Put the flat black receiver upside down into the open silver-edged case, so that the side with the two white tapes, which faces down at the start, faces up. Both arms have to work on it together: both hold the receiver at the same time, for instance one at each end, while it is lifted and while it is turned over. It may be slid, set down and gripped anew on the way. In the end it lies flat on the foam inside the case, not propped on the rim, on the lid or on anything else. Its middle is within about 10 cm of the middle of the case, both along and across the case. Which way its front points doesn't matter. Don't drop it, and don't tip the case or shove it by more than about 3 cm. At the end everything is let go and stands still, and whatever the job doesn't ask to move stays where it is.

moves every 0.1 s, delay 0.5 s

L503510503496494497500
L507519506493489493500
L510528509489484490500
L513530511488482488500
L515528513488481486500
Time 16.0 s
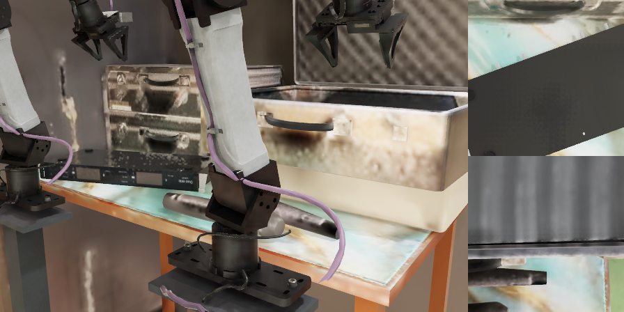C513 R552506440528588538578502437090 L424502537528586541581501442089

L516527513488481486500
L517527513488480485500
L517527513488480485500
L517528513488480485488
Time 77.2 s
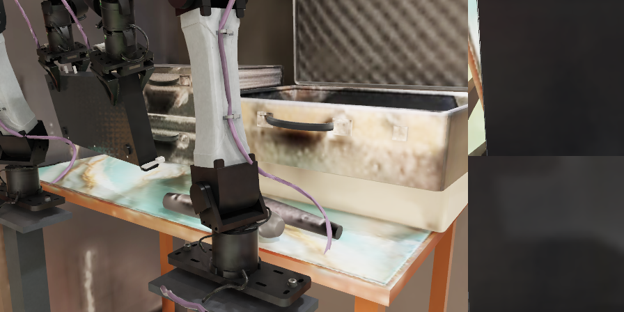C513 R445523474492590543576477561048 L398519529498595533574479564047

R489491511505501507490 L506498503502502497490
R489491511505501507490 L506499503501502497490
R489491511505501507490 L506499503501502497490
R489491511505501507490 L506499503501502497490
R489491510505501507490 L506499503501502497490
R489491510505501507490 L506499503501502497490
R490491510505501507490 L506499503501502497490
R489491510505501507490 L506499502501502497490
R489492510505501507490 L505499502501502497490
R489492509504501507490 L505499501
R489492509504501507490 L504500501
R488492509504501508490 L504500501
R488492509504501508490 L504500501
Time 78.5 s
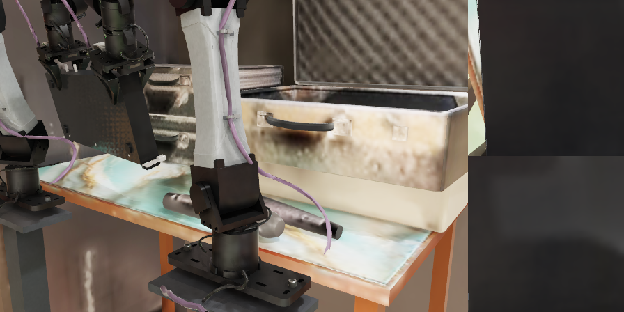C513 R445523475492590544576477561048 L398518529499594533574479564047

R500475500508500503490 L514482491503502492490
R512457491512499497490 L525465481505502486490
R526444481515499493490 L537451472507502480490
R536436474515497490490 L544447464505502475490
R545439471514496489490 L550454461502503474490
R549446471512497489490 L555461464500504474490
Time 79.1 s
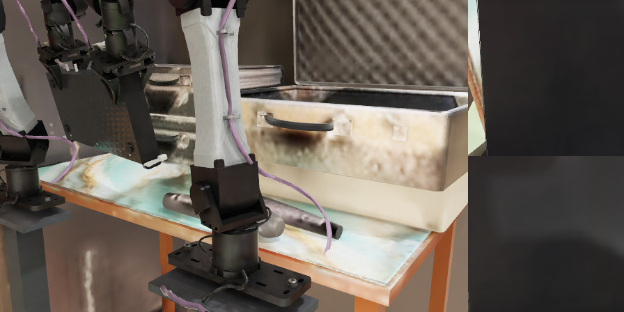C513 R446523475493589544576476560048 L399518530500594534574478564047

R550458476511499489490 L555470471499504476490
R547467483509499489490 L550474477499503479490
R542473489509499490490 L545476484501502482490
R528480497507499492490 L533482494502501487490
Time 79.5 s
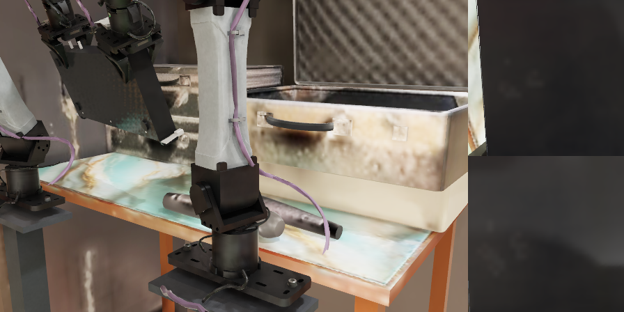C513 R453509470500583556572462558048 L406503524510589545571462559047

R529482499508500493490 L537481499504501488490
R533482500508501493490 L542480501505502488490
R542480497509501492490 L550478500506502487490
R533484499508501493490 L543481504506502489490
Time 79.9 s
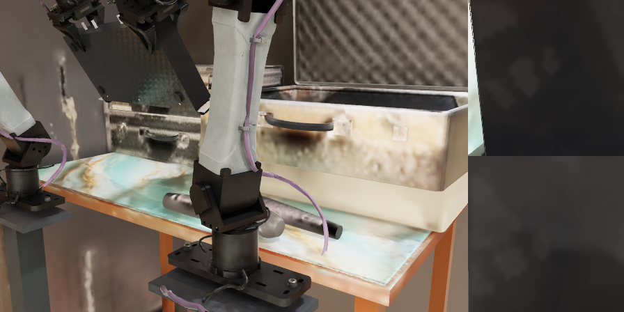C513 R468496460505578562566451557048 L420493513529585544564449557047

R534483500509501493490 L545480505507502489490
R536483501509501493490 L546479506508501490490
R543481500509501492490 L552476505509501489490
R534483502508501492490 L544479508509500490490
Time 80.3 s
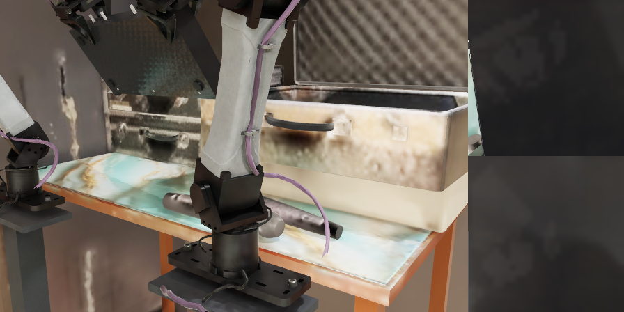C513 R477492457507576565562446557048 L428489508536583543560444557047

R535482503508501492490 L544479508510500489490
R537482504508501492490 L544478508510499490490
R544481503509500491490 L551475506510499489490
R535482503509501492490 L544476509511499490490
